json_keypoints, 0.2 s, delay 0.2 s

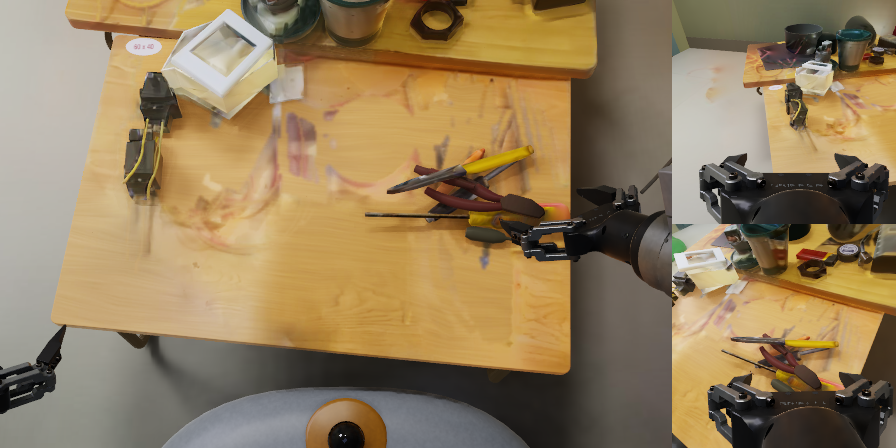R 423 -220 117, 52 40 -76, 42 -89 -18, 102. L 304 329 153, 79 -21 -57, -27 -96 -3, 102. Camera 98 10 979, 34 -1 -94, -2 -100 0
{"right": {"points": [361.1, -267.0, 207.8, 397.6, -165.3, 127.5, 448.4, -273.9, 105.5]}, "left": {"points": [209.0, 353.7, 221.8, 287.7, 270.3, 151.4, 320.8, 387.5, 155.0]}}

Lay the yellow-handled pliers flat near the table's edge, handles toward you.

{"right": {"points": [438.5, -267.1, 200.9, 445.1, -186.2, 103.6, 505.9, -240.2, 97.0]}}
